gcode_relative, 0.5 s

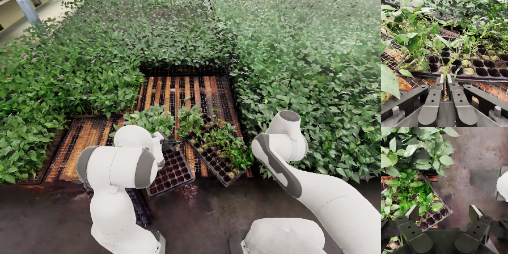R 334 -305 299, 0 -1 -100, -100 1 0, 85. L 543 128 141, 50 -71 -49, -79 -60 8, 4. Camera -93 62 1107, 62 -1 -79, -1 -100 1

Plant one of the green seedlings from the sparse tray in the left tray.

T2 G91 G1 X7.5 Y11.7 Z-0.3 A0.0 B0.0 C0.0 S4.5
